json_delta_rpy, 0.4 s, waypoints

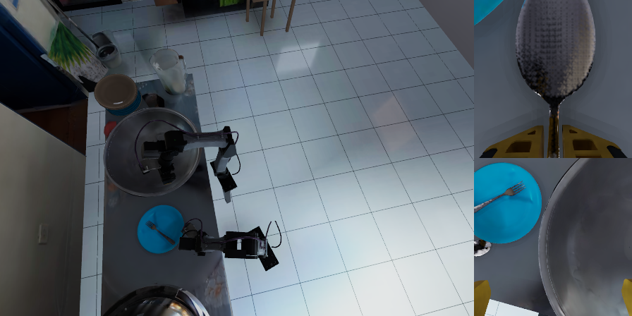R 275 -277 325, 48 0 -87, 0 -100 0, 93. L 282 21 7, 11 -33 -94, -95 -30 0, 9. Camera 125 181 1302, -18 -34 -93, -88 47 0

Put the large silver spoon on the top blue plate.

{"right": {"position": {"x": 0.0, "y": 0.1, "z": 0.1}}, "left": {"position": {"x": -7.3, "y": 2.6, "z": 31.5}, "rotation": {"roll": 0.5, "pitch": 0.7, "yaw": 0.0}, "grip": 0.00}}
